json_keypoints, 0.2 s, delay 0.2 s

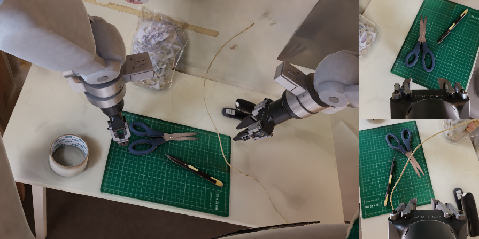R 423 -251 82, 16 28 -95, 87 -49 0, 32. L 438 26 72, 3 -30 -95, -99 -12 0, 59. Camera 7 191 846, 48 -32 -81, -18 -95 27
{"right": {"points": [404.4, -284.3, 195.5, 400.6, -238.3, 81.7, 446.4, -263.8, 82.0]}, "left": {"points": [434.3, 62.4, 186.1, 399.0, 21.4, 71.9, 477.4, 30.5, 71.7]}}

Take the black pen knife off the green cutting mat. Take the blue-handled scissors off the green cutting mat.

{"right": {"points": [364.9, -243.4, 192.3, 363.1, -196.4, 78.9, 407.2, -224.6, 78.6]}, "left": {"points": [445.3, 26.5, 186.6, 408.0, -13.9, 73.0, 486.3, -10.1, 73.0]}}
